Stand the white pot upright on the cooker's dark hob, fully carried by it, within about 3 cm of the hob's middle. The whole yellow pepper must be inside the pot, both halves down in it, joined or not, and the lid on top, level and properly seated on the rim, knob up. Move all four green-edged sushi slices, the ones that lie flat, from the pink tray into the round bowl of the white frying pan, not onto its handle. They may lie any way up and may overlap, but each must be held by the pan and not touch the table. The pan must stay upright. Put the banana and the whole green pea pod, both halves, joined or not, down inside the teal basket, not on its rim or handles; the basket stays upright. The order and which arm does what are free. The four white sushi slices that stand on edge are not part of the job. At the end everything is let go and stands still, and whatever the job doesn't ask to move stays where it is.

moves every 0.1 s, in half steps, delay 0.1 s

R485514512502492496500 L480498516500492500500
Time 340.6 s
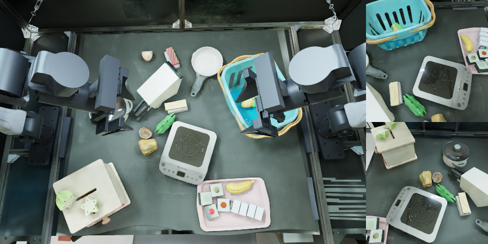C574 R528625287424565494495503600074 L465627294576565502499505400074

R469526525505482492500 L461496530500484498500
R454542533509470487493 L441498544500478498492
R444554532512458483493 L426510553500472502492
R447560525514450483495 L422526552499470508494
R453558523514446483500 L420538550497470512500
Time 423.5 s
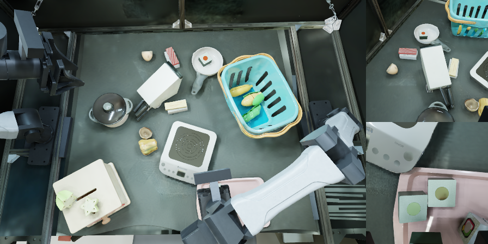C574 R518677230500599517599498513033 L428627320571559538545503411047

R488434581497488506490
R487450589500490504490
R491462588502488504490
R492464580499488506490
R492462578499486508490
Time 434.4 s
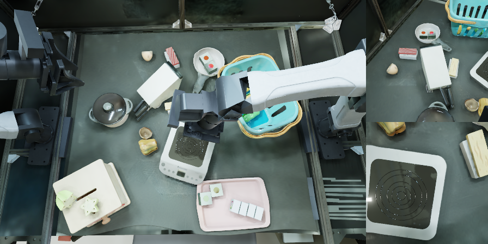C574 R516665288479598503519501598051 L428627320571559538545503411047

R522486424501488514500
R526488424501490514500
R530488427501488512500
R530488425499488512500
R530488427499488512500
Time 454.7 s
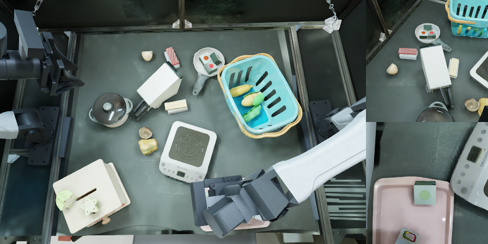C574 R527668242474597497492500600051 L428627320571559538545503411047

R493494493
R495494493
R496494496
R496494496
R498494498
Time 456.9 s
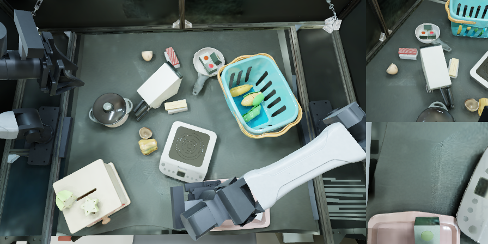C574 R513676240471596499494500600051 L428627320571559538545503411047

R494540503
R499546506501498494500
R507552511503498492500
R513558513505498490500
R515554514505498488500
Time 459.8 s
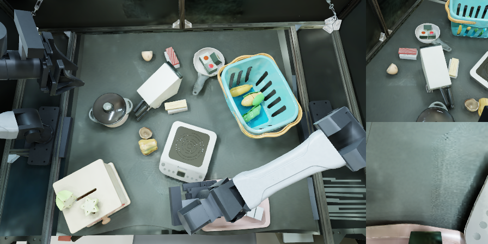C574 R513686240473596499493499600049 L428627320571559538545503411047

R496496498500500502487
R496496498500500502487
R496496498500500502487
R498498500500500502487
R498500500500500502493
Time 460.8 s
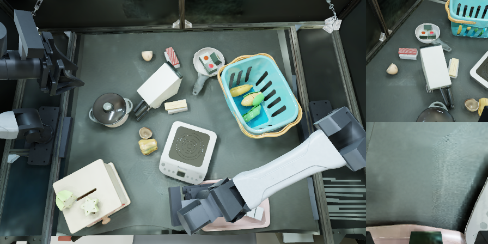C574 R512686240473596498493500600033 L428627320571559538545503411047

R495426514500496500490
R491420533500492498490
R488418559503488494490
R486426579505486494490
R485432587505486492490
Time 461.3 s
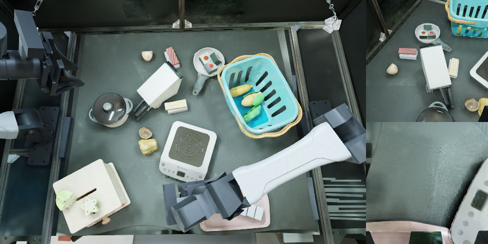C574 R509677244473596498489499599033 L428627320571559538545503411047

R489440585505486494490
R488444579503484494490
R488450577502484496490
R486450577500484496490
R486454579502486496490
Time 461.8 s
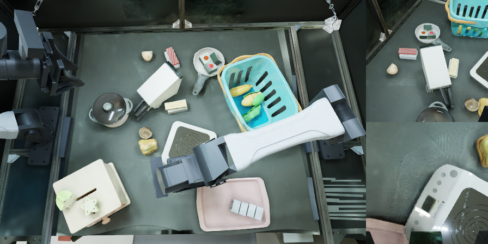C574 R503668261475597499484497599033 L428627320571559538545503411047

R488458579502486496490
R490468581503486494490
R496478580503486492490
R498486582505486490490
R500494582505484488490
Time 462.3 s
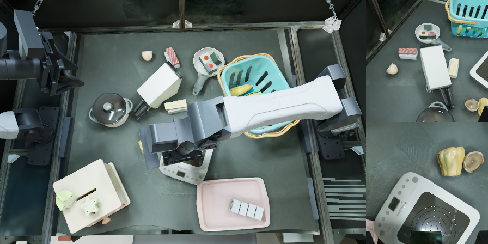C574 R498658277472596498479496598033 L428627320571559538545503411047

R504498583505484488490
R506500583505484488490
R509498585505486488490
R507498585505486490490
R510500583505486490490
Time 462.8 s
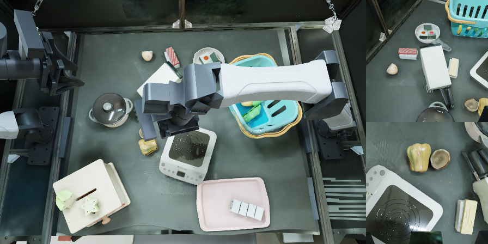C574 R495655295473596499473493596033 L428627320571559538545503411047

R513504584505486490490
R515506584505484490490
R517508584507484491490
R519508584507486489490
R522508583505486488490
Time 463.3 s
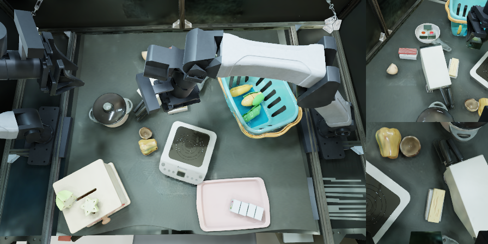C574 R496652313474597502467490594033 L428627320571559538545503411047

R524510583505486488490
R530514583505486488490
R534516582505486486490
R534518582505486486490
R538520580503486486490
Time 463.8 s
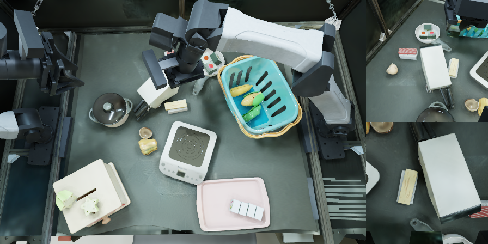C574 R500652330477597505462487592033 L428627320571559538545503411047

R538522580503486486490
R538526580503488486490
R538532576502490484490
R537548572502490482490
R535560568500490480490
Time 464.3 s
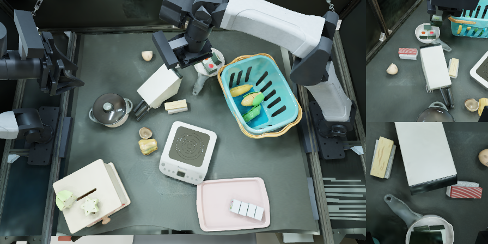C574 R507654347480598506457486589033 L428627320571559538545503411047

R531574553500488480490
R526588539498488478490
R518572522498490482490
R507572515499494488490
R501566508499496492490
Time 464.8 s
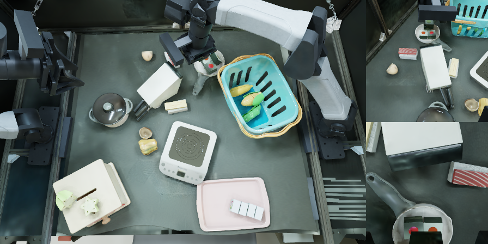C574 R512665356490599504452492587033 L428627320571559538545503411047

R501562506499496492490
R497554508501498494490
R497552508
R502552504499500494490
R504548502499500492490
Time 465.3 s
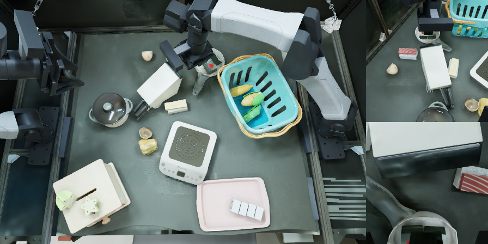C574 R512672356492600503450494586033 L428627320571559538545503411047

R502538504499500494490
R504536502499500494490
R504536502
R504538502499500494490
R506538501499500494490
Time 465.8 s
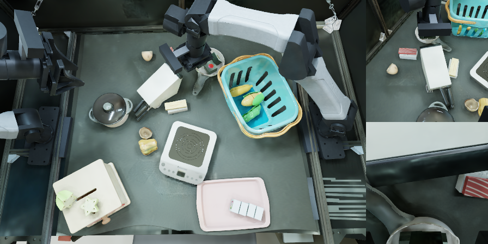C574 R511676356493600503450494586033 L428627320571559538545503411047

R506534501499500494490
R508530501499500494490
R506524501
R506524501499500494490
R508524501499500494490
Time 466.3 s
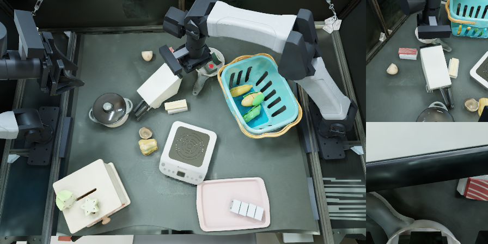C574 R511677356493600502450495586033 L428627320571559538545503411047

R508524501499500494490
R506520501
R506512501
R504506502
hold
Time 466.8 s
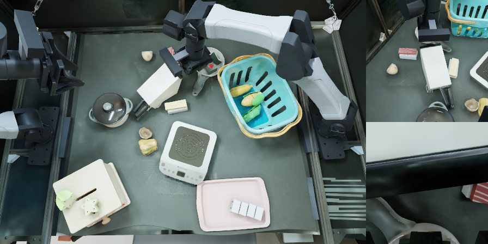C574 R512680356496600501450497586033 L428627320571559538545503411047

hold
hold
hold
hold
hold
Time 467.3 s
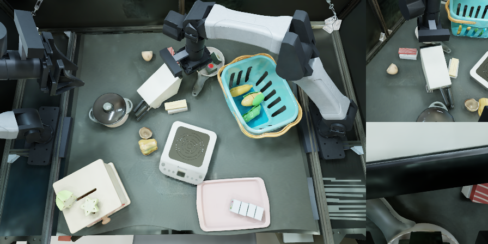C574 R512680356496600502450496586033 L428627320571559538545503411047

hold
R502498500500500498514
R502500500500500500514
R502500500500500500512
hold
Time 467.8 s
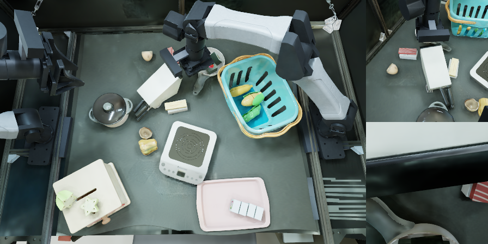C574 R512681356497600502450496586048 L428627320571559538545503411047

R496494500
R494494497
R494494497
R494494499
R494494499
R494494499
R494494499
R494494499
R496494500
R496494502
R496494502
R496484502 L493520493497502510500
R496472502 L488538485492504519500
R500452502 L476562477487506533500
R510440499 L467582470482508542500
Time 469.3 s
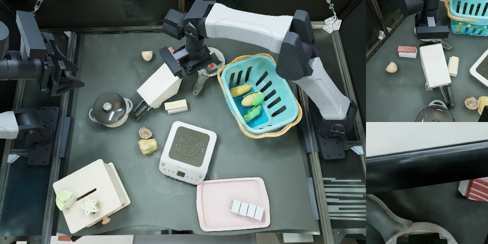C574 R511679357495600503450494586046 L428628320570562536544503410047

R532436503498500496500 L461590468481508546500
R552438507499500494500 L457592465481508546500
R554458506497500492500 L467566472486508535500
R557452512 L468556477489506529500
R553452513 L474548481491506527500
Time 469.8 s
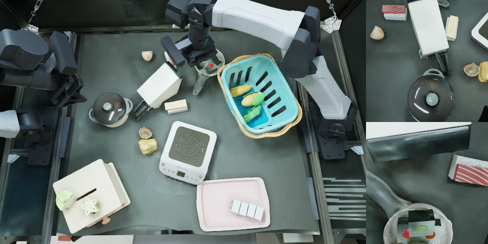C574 R514669359493600504450493586046 L424642315554581525539503408047

R553456511500498498500 L476552479489506527500
R542466506 L478544484492504523500
R536470506 L479534486494504517500
R525474507 L483528488494504516500
R530478505 L485526488495504514500
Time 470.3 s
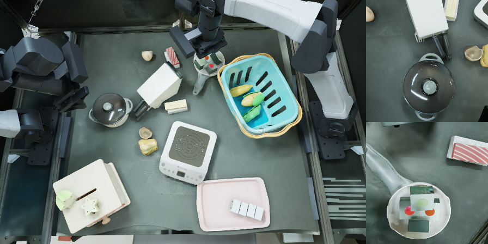C574 R520663362493600505450492586046 L422648313544587520537503407047

R532478505 L485528488495504514500
R532476503 L483524488497504514500
R530476501 L485524488497504514500
R530478499 L485522488495504514500
R528480497 L485522490497502512500
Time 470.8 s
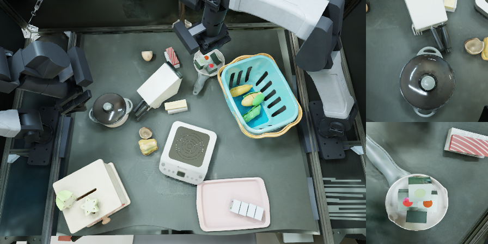C574 R522661365492600505450492586046 L421651312540590517535503406047

R524484496 L487518493497502510500
R521486494 L489514493497502508500
R519488492 L488510495497502506500
R517488492 L490510495
R517488492 L488510495
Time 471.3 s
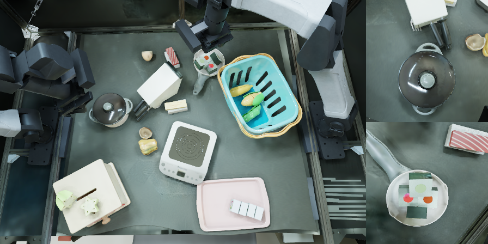C574 R524660365493600505449492586046 L421653311538591517535503406047

R515488493 L488510495
R510492497 L490508497
R506498499 L494504497
R502504498
R500506498
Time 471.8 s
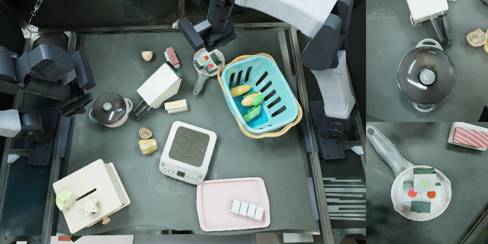C574 R526658364494600505450493586046 L419654311536592516535502406047

hold
hold
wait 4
L521508508
L545518517
L564528523
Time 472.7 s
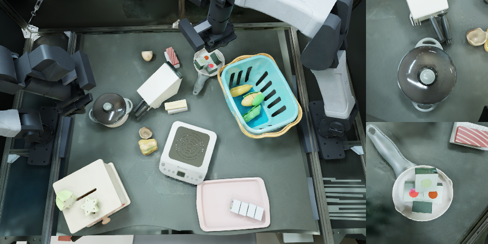C574 R526658364494600504449493586046 L420655311534593515534503406047

L578528528503500494500
L566514523505500488500
L558518520505500486500
L550520517505500488500
L545528517503498490500
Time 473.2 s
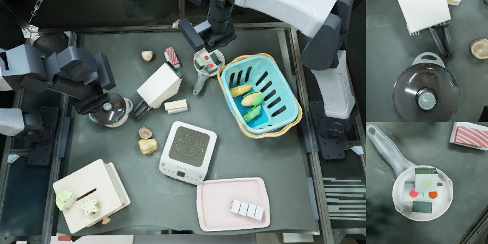C574 R526658364494600504449493586046 L428661314533593514534503406047

L533528511503498494500
L525522509503498492500
L521512508503498492500
L519510508503498492500
L519512506503498492500
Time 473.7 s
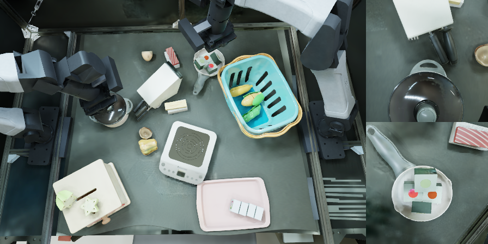C574 R526658364494600504450493586046 L431666315534593514533503406047

L517514506503498494500
L516516506
L516514506
L516514506
L516508506
